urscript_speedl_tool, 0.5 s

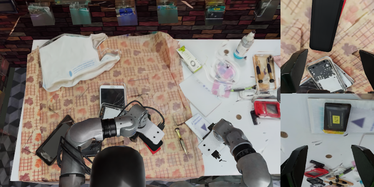R 291 927 242, 22 97 15, -63 2 77, 57. L 6 945 261, 6 100 -6, -61 -1 -79, 73. Camera 1027, 0 92 40, 100 0 0

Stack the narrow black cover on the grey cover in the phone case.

speedl(in_tool([0.000, 0.000, 0.000, 0.00, 0.00, 0.00]), a=5) # right
rq_move(78) # right
speedl(in_tool([0.020, -0.020, 0.018, -0.01, 0.00, 0.19]), a=5) # left
rq_move(25) # left
